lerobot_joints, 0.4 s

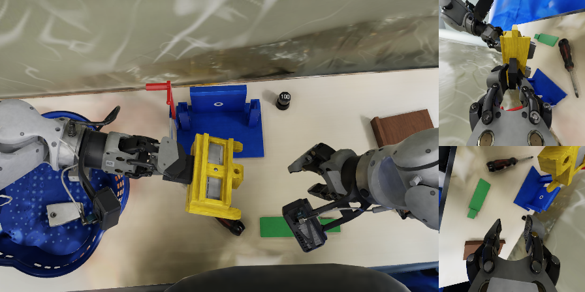R joints 67 -43 -59 -128 -42 -34 9, 345 -114 200, 19 46 -87, 75 51 43, 49. L joints -32 -36 52 -100 83 16 58, 353 94 228, -13 -97 -22, -26 25 -93, 15. Camera 189 27 908, 28 0 -96, 0 -100 0
{"right_j1.pos": 66.9, "right_j2.pos": -43.3, "right_j3.pos": -59.1, "right_j4.pos": -127.9, "right_j5.pos": -41.8, "right_j6.pos": -33.7, "right_j7.pos": 8.5, "right_grip.pos": 40, "left_j1.pos": -31.6, "left_j2.pos": -35.7, "left_j3.pos": 52.1, "left_j4.pos": -100.4, "left_j5.pos": 83.1, "left_j6.pos": 16.0, "left_j7.pos": 57.8, "left_grip.pos": 13}

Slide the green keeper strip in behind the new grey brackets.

{"right_j1.pos": 61.2, "right_j2.pos": -22.0, "right_j3.pos": -73.3, "right_j4.pos": -124.8, "right_j5.pos": -42.7, "right_j6.pos": -37.9, "right_j7.pos": 7.1, "right_grip.pos": 41, "left_j1.pos": -31.6, "left_j2.pos": -35.7, "left_j3.pos": 52.1, "left_j4.pos": -100.4, "left_j5.pos": 83.1, "left_j6.pos": 16.0, "left_j7.pos": 57.8, "left_grip.pos": 0}
